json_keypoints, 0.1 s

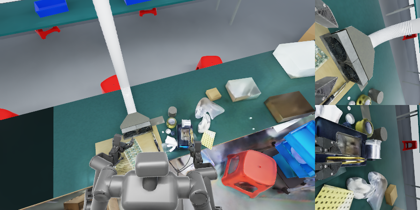R 375 -301 130, 82 3 -57, 4 -100 0, 18. L 372 220 204, 80 -15 -58, -19 -98 0, 104. Camera -86 -45 1424, 52 2 -85, 3 -100 -1
{"right": {"points": [276.9, -304.6, 198.7, 374.6, -282.1, 130.0, 376.0, -320.2, 130.1]}, "left": {"points": [276.3, 237.8, 273.4, 360.7, 158.8, 203.5, 384.0, 280.6, 204.1]}}

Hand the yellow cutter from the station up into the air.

{"right": {"points": [266.0, -287.9, 202.8, 361.5, -260.6, 134.1, 365.3, -286.3, 134.2]}, "left": {"points": [281.2, 245.1, 271.8, 362.3, 179.3, 199.8, 385.9, 257.7, 201.3]}}
